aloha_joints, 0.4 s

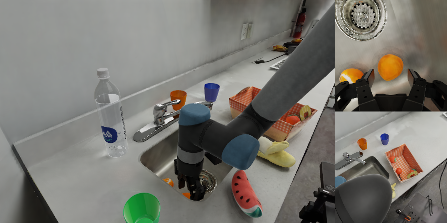R joints -182 -59 125 -156 -88 107, 480 128 -76, 0 4 -100, -94 33 2, 59. Camera 250 454 457, 59 -62 -51, -73 -68 -1
[-3.178, -1.026, 2.188, -2.729, -1.530, 1.870, 0.69]

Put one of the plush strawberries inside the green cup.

[-3.178, -1.032, 2.188, -2.729, -1.530, 1.870, 0.69]
